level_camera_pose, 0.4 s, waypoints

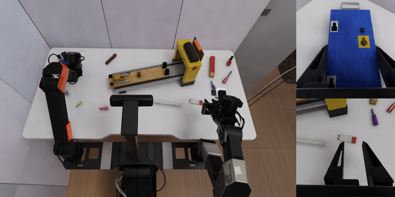R 298 731 368, 0 59 80, 100 0 0, 30. L -467 885 696, -52 50 69, 79 -3 62, 76. Camera 896, 2 89 46, 100 -2 0
R575683342500559580600500500030 L383721424448550569579497562076

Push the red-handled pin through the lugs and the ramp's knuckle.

R582689351507566575599502488032 L385715424449551570580497560062
